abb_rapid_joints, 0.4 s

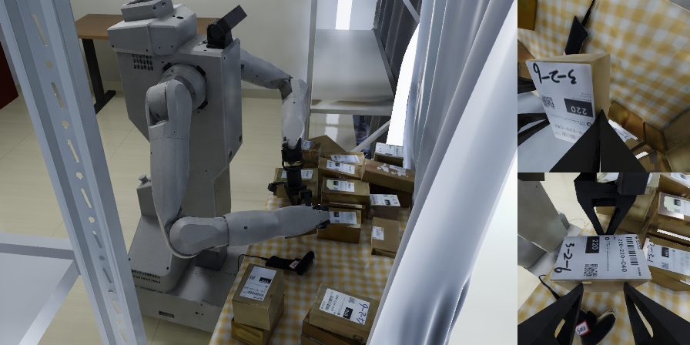R joints -23 -45 45 97 -5 0 81, 434 -110 170, -35 64 -68, 87 49 1, 58. L joints 50 42 -88 -118 -38 18 60, 391 -26 163, 21 -32 -92, -44 81 -38, 0. Torso joints -446. Base. Camera 616 -1335 1225, -23 79 -56, 96 28 0
T_ROB_R: MoveAbsJ [-23.4,-45.1,44.6,96.7,-5.1,0.3,81.2], vmax, fine, tool0;
T_ROB_R: g_MoveTo 57.8;
T_ROB_L: MoveAbsJ [49.7,41.5,-88.4,-117.9,-38.5,17.7,59.9], vmax, fine, tool0;
T_ROB_L: g_MoveTo 0.0;
Set_torso [-446.0];
Set_base [0.0,0.0,0.0];

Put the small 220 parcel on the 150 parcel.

T_ROB_R: MoveAbsJ [-23.1,-45.1,44.4,98.6,-6.7,-1.2,81.5], vmax, fine, tool0;
T_ROB_R: g_MoveTo 59.3;
T_ROB_L: MoveAbsJ [49.3,41.1,-86.1,-119.2,-39.0,17.3,59.2], vmax, fine, tool0;
